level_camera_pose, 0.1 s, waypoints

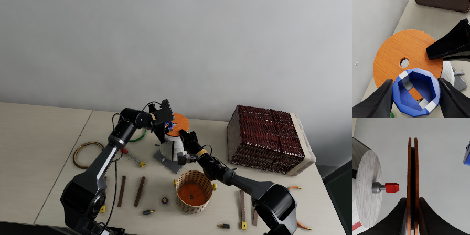R 47 690 508, -56 -1 83, 1 -100 -1, 10. L -18 614 495, 50 73 48, 35 34 -88, 47. Camera 962, 2 75 66, 100 -3 0
R512672377444499583501400499010 L496654374550573548535534412047

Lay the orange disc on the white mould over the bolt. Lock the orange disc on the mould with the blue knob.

R512676377444501583500400501000 L495653374549573548535534413002
